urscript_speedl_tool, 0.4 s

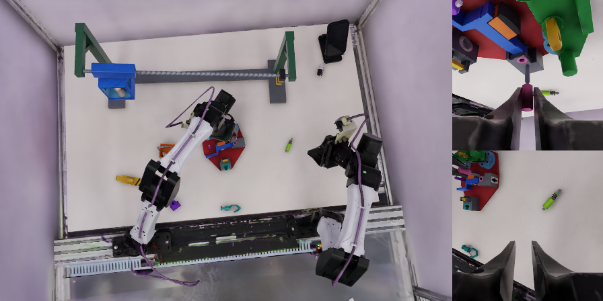R 288 1207 230, -55 62 57, 83 49 27, 20. L 32 1307 297, 19 98 -3, 30 -3 95, 11. Camera 1391, 1 98 19, 100 -1 0

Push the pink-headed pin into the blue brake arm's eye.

speedl(in_tool([0.000, 0.000, 0.000, 0.00, 0.00, 0.00]), a=5) # right
rq_move(197) # right
speedl(in_tool([-0.001, -0.006, 0.000, 0.09, 0.02, -0.03]), a=5) # left
rq_move(255) # left
